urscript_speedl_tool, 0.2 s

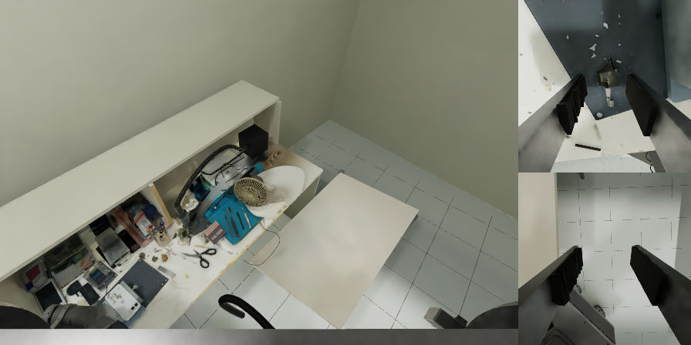R 623 982 151, 24 94 25, 72 0 -69, 46. L -579 1083 154, 0 100 0, 81 0 58, 37. Base. Camera 1114, 0 75 66, 100 0 0

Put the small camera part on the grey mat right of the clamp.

speedl(in_tool([0.000, 0.000, 0.000, 0.00, 0.00, 0.00]), a=5) # right
rq_move(137) # right
speedl(in_tool([-0.001, 0.003, 0.015, 0.00, 0.00, 0.00]), a=5) # left
rq_move(158) # left
set_base([0.000, 0.000, 0.00])
